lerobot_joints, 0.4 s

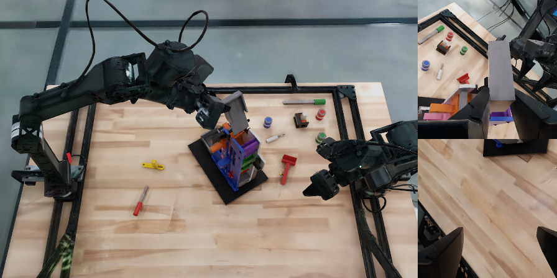R joints 14 49 52 -58 -1 71, -56 -242 219, -15 57 -81, 50 -66 -56, 63. L joints 11 100 114 -50 4 -34, 78 -15 388, 8 -82 -57, -76 -42 49, 17. Camera -310 11 1041, 43 1 -90, 0 -100 -1
{"right_j1.pos": 13.8, "right_j2.pos": 48.8, "right_j3.pos": 52.0, "right_j4.pos": -58.0, "right_j5.pos": -1.2, "right_j6.pos": 70.5, "right_grip.pos": 78, "left_j1.pos": 10.8, "left_j2.pos": 99.9, "left_j3.pos": 114.4, "left_j4.pos": -50.2, "left_j5.pos": 4.2, "left_j6.pos": -33.6, "left_grip.pos": 21}

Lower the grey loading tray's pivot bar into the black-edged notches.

{"right_j1.pos": 13.8, "right_j2.pos": 48.8, "right_j3.pos": 52.0, "right_j4.pos": -58.0, "right_j5.pos": -1.2, "right_j6.pos": 70.5, "right_grip.pos": 80, "left_j1.pos": 10.4, "left_j2.pos": 98.1, "left_j3.pos": 109.4, "left_j4.pos": -45.8, "left_j5.pos": 4.3, "left_j6.pos": -33.2, "left_grip.pos": 0}
